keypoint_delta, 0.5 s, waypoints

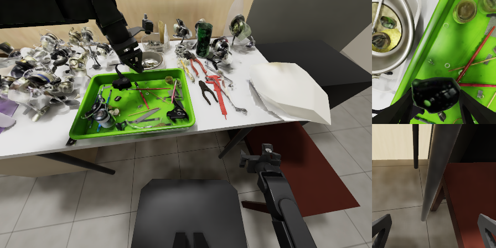R 304 517 161, 12 55 83, 99 -15 -4, 99. L -179 257 394, 11 99 8, 56 1 -83, 53. Base. Camera 356, 0 86 51, 100 -1 0

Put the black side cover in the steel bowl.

R500500500500500500500500500 L522502607505499520490499492 B500500499
